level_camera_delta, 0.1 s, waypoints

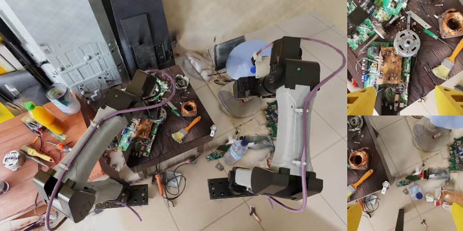R 262 545 387, -2 89 45, 100 0 5, 93. L -108 625 362, 7 89 45, 99 0 -16, 59. Camera 843, -1 88 47, 100 2 0

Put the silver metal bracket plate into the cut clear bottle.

L541520503504501500495
